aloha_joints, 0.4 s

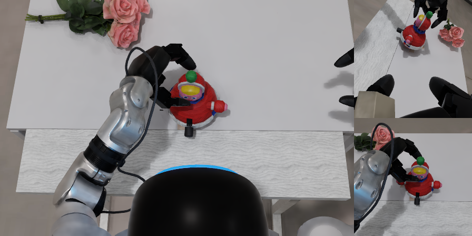R joints -80 -89 115 25 57 -52 -9, 299 -251 202, 13 83 -55, 89 14 43, 49, tips -12 47 129, -16 105 126, -48 36 55. L joints -42 22 -27 -6 15 48 -14, 337 17 140, -12 -80 -59, 99 -15 0, 63, tips 24 47 125, 22 120 131, 51 47 52. Camera -1 2 845, 35 5 -93, -1 -100 -6
[-0.735, 0.380, -0.465, -0.096, 0.259, 0.831, -0.249, 0.67, 0.024, 0.047, 0.125, 0.022, 0.120, 0.131, 0.051, 0.047, 0.052, -1.398, -1.550, 2.009, 0.429, 1.002, -0.910, -0.154, 0.51, -0.012, 0.047, 0.129, -0.016, 0.105, 0.126, -0.048, 0.036, 0.055]

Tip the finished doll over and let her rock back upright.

[-0.733, 0.358, -0.487, -0.084, 0.268, 0.828, -0.230, 0.72, 0.024, 0.048, 0.125, 0.022, 0.119, 0.131, 0.051, 0.047, 0.052, -1.398, -1.550, 2.009, 0.429, 1.002, -0.910, -0.154, 0.57, -0.012, 0.048, 0.129, -0.016, 0.104, 0.126, -0.048, 0.036, 0.055]
